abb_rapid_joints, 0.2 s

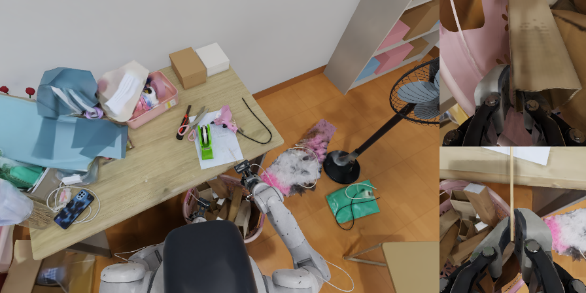R joints -78 -54 65 -118 -61 3 63, 485 -139 768, 71 33 -63, 51 -85 13, 2. L joints 78 -86 -30 -58 80 37 -49, 343 117 430, 44 22 -87, -29 -88 -37, 4. Camera 48 -29 1874, 47 1 -89, 3 -100 0
T_ROB_R: MoveAbsJ [-78.0,-54.2,65.2,-117.9,-61.0,3.1,62.9], vmax, fine, tool0;
T_ROB_R: g_MoveTo 2.0;
T_ROB_L: MoveAbsJ [78.4,-86.5,-29.9,-58.4,79.9,36.9,-49.0], vmax, fine, tool0;
T_ROB_L: g_MoveTo 3.6;

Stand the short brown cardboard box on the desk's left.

T_ROB_R: g_MoveTo 0.0;
T_ROB_L: MoveAbsJ [79.1,-84.3,-28.5,-64.7,81.9,38.6,-54.2], vmax, fine, tool0;
T_ROB_L: g_MoveTo 0.5;
